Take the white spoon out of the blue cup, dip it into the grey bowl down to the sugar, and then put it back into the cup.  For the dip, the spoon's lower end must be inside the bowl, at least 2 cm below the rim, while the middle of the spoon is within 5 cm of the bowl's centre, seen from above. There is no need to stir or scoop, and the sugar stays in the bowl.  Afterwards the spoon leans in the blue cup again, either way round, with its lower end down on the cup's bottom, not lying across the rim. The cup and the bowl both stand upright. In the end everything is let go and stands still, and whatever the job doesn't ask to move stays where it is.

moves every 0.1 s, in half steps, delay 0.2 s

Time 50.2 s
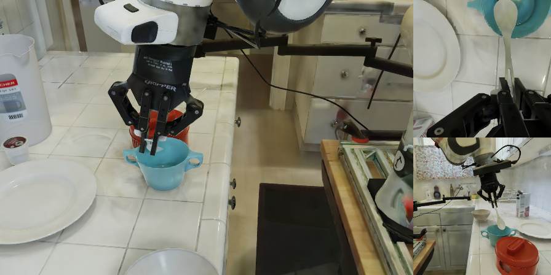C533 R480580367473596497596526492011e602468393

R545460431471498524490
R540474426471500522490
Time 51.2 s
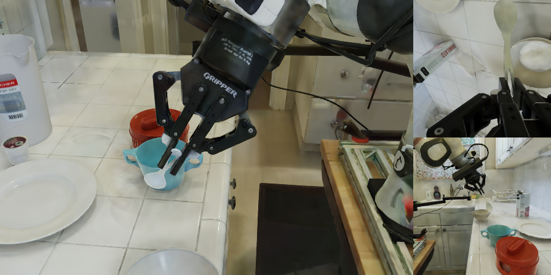C533 R491569336447578467585549480011e615470402

R528498411482502500490
R525502418486502498490
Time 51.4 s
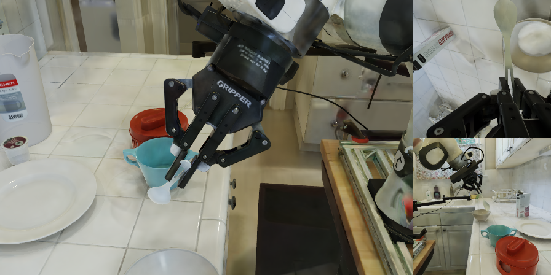C533 R493568329445575463584550477011e614470402

R523502428489502495490
R516502441491502495490
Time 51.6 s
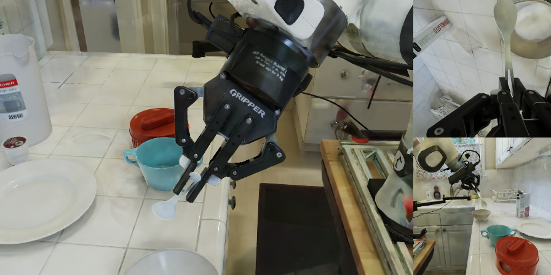C533 R497568322445573460583549475011e613469401

R510500452493502495490
R504500457495502495490
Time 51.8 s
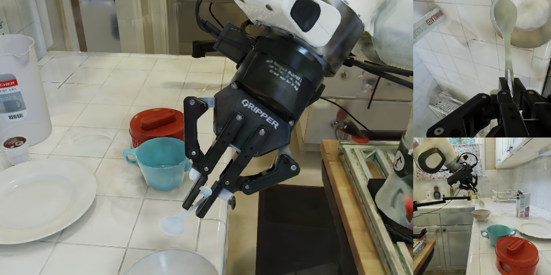C533 R498568319445573459584548474011e613469400

R501498462495502495490
R497498464495502495490
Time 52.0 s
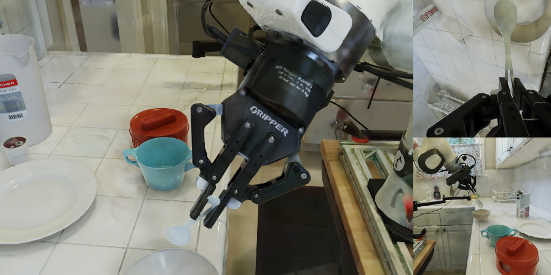C533 R500568316446573458584547474011e613469399

R496498468497502494490
R496498470497502494490
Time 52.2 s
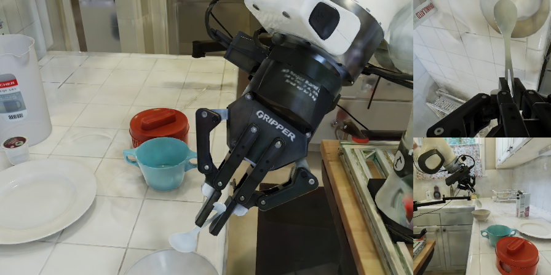C533 R501568314446573458584547473011e613469399

R496500470497502494490
R494500473497502494490
